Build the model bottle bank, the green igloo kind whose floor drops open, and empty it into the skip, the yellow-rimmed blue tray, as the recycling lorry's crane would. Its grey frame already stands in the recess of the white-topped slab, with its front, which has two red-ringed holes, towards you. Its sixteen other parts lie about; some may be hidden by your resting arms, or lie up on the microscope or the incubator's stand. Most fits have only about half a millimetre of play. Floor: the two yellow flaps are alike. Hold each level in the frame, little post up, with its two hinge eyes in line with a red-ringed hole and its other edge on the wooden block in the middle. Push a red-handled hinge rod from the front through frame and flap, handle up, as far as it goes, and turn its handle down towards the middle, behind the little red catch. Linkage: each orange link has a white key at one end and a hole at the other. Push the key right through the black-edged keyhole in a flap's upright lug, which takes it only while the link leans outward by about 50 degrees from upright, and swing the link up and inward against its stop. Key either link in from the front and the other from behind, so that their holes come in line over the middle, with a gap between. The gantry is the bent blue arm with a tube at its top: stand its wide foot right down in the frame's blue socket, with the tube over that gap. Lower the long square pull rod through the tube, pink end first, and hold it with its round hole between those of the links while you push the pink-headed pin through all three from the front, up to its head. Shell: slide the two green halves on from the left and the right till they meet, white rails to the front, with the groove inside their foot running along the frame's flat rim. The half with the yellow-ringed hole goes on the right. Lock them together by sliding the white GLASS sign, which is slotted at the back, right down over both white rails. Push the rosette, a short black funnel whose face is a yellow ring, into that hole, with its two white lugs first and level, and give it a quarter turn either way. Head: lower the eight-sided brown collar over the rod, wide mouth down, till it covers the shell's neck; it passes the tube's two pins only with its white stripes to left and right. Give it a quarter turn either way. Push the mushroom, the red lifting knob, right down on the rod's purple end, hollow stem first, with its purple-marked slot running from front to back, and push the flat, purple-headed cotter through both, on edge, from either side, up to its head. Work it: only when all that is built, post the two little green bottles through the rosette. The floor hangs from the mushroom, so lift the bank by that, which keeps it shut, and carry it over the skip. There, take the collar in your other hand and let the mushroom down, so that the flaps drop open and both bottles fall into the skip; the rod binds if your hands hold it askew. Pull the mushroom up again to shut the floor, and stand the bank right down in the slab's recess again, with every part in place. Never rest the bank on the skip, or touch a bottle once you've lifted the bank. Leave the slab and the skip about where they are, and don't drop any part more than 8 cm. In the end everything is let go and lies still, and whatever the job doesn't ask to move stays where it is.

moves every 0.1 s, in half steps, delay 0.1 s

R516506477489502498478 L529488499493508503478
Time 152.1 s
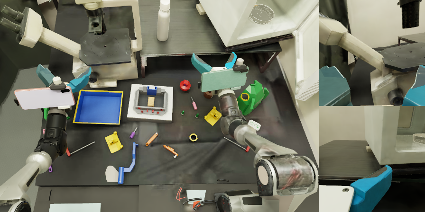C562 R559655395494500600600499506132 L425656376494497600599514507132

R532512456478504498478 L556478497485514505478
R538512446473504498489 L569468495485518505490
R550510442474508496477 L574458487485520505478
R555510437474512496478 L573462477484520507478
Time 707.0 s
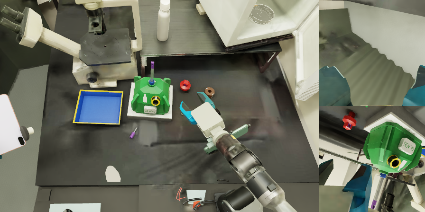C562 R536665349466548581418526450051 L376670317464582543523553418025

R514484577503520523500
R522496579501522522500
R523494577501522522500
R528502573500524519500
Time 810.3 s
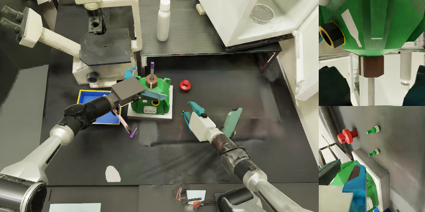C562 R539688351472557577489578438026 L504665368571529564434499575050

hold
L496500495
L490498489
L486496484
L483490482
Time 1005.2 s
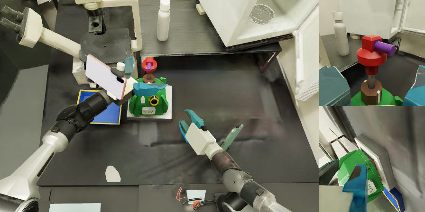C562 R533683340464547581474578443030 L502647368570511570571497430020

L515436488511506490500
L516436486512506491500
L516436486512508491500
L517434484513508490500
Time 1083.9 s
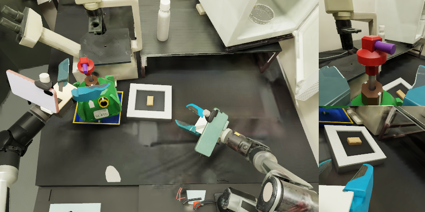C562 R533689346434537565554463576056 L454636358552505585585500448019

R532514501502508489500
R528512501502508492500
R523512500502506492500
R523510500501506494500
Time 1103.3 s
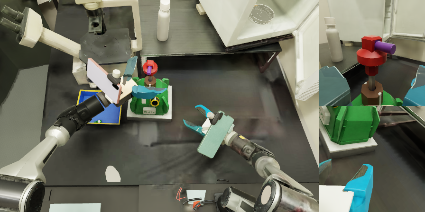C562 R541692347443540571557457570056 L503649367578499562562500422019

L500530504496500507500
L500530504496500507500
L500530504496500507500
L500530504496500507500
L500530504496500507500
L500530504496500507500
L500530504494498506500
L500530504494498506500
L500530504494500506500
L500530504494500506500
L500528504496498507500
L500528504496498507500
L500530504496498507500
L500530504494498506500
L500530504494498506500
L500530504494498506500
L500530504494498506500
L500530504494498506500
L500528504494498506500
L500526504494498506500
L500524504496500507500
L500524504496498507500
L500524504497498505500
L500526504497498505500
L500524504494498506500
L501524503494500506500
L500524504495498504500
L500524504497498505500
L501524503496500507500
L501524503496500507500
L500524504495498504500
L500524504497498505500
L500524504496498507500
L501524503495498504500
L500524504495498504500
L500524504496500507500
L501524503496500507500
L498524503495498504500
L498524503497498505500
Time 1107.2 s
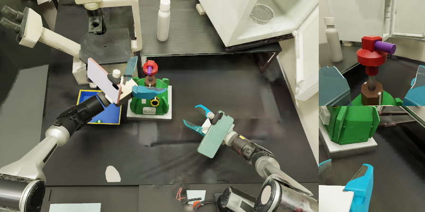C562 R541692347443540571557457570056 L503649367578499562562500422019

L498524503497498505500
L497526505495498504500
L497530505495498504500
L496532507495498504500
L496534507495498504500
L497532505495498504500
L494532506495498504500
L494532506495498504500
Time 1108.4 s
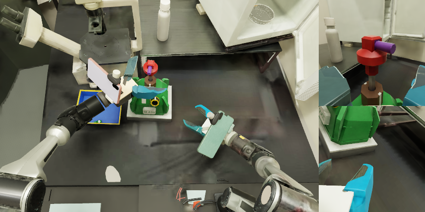C562 R541692347443540571557457570056 L504649367578498562562501422019

L494532506492498505500
L494532506494498506500
L494532506494498506500
L494532506494498506500
L494532506494498506500
L494532506492498505500
L495532504493498503500
L495532504495498504500
L495532504494498506500
L495530504492498505500
L494530506493498503500
L494530506495498504500
L495530504494498506500
L495530504492498505500
L494530506492498505500
L494530506494498506500
L494530506494498506500
L495530504495498504500
L495530504495498504500
L495530504495498504500
L495530504493498503500
L495530504493498503500
L494528506493498503500
L494530506492498505500
L494528506493498503500
L495528504493498503500
L495530504494498506500
L495530504494498506500
L494530506493498503500
L494530506493498503500
L495528504492498505500
L495528504492498505500
L495530504495498504500
L494528506495496504500
L494528506494498506500
L495528504492498505500
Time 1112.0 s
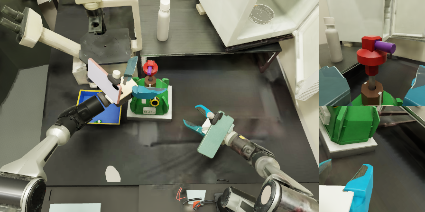C562 R541692347443540571557457570056 L503649367578498562562501422019

L495528504493498503500
L495528504495498504500
L495528504494498506500
L495528504492498505500
L494528506493498503500
L495528504495498504500
L495528504495498504500
L495528504493498503500
L495528504493498503500
L495528504493498503500
L495528504493498503500
L495528504493498503500
L495528504493498503500
L495526504493498503500
L496524502495498504500
L498522503495498504500
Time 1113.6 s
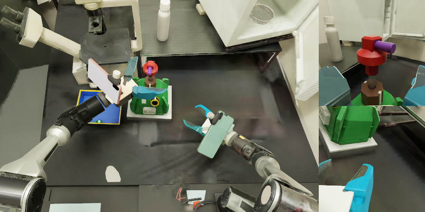C562 R541692347443540571557457570056 L503650367578498562562500422019

L498522503495498504500
L496520502495498504540
L495522504495498504540
L495520504495498504531
L495520504495498504511
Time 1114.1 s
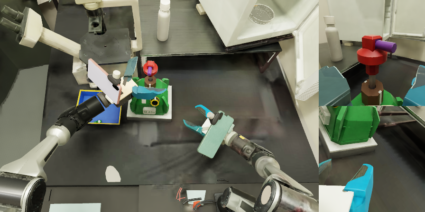C562 R541692347443540571557457570056 L503650367578498562562500422056

L498520503
L498520503
L498520503
L499520502
L499518502
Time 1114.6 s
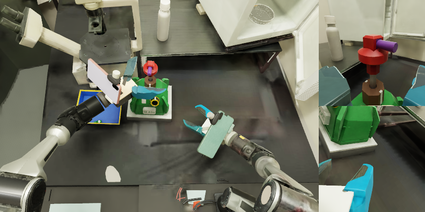C562 R541692347443540571557457570056 L503650367578499563563500422062

L499516502
L500514500
L500514500
L500514500
L500514500
L500514500
L500514500
L500514500
L500514500
L500512500
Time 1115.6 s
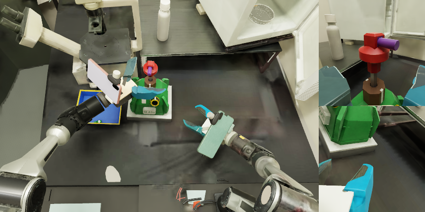C562 R541692347443540571557457570056 L503651368578500563563500422062

L500508500
hold
hold
hold
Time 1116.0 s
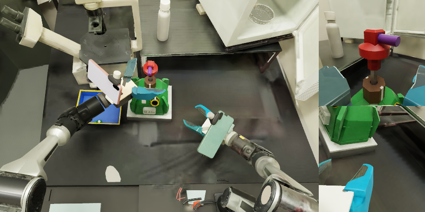C562 R541692347443540571557457570056 L503652368578501563563500422062

L493498493
L485494486501500498500
L472488473
L459476460
L450466451507502497500
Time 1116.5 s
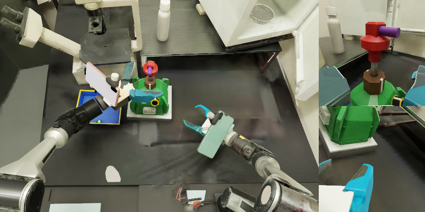C562 R541692347443540571557457570056 L500655366577503563564498423062

L451466446507504497500
L458468450507504497500
L466472456506504499500
L471474463
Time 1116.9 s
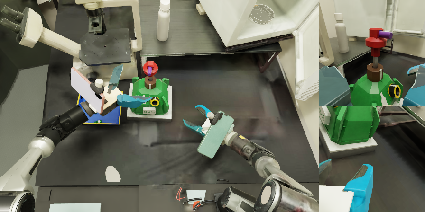C562 R541692347443540571557457570056 L490652359577502564564499423062

L479476469
L485478472
L487480476
L490482478
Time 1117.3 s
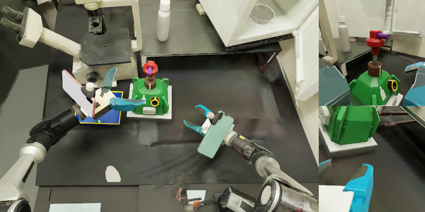C562 R541692347443540571557457570056 L486650355577501564564499423062

L491482480
L491482480
L491480480
L496482483
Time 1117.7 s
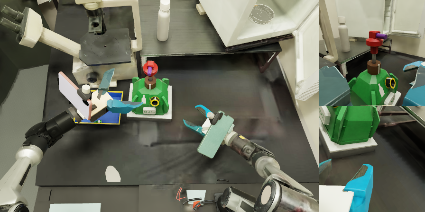C562 R541692347443540571557457570056 L484650353577501563563499423062

L500484488
L501484491
L502484492
L504484490
L504484490
L502484492
L502484492
L504486493
L504486493
L502484492
L502486492
L502486492
L504484493
L504484493
L502484492
L501484494
L502484492
L504484493
L504484493
L502484492
L502484492
L502484492
L504484493
L504484493
L502484492
L501484494
L501484494
L502484492
L504484493
L504484493
L502484492
L501484494
L501484494
L504484493
L504484493
L502484492
L501484494
L502484492
L504484493
L504484493
L502484492
L501484494
L502484492
L504484493
L504484493
L502484492
L501484494
L501484494
L504484493
L504484493
L502484492
L501484494
L501484494
L504484493
L504484493
L502484492
L501484494
L502484492
L504484493
L504484493
L502484492
L501484494
L502484492
L504484493
L504484493
L502484492
L501484494
L502484492
L504484493
L504484493
L504484493
L501484494
L501484494
L501486494
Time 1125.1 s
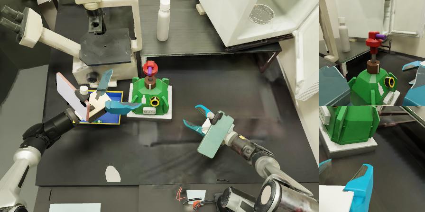C562 R541692347443541571557457570056 L483649352578501563563499422062

L503488495
L503488495
L501488494
L500488496
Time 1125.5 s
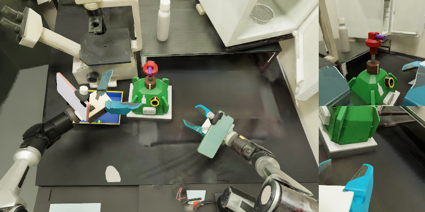C562 R541692347443541571557457570056 L484649352578501563563499422062

L500488496
L503490495
L503488495
L502488497
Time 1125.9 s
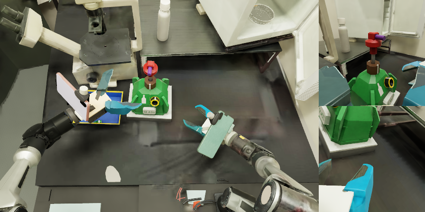C562 R541692347443541571557457570056 L484649352578501563563499422062

done
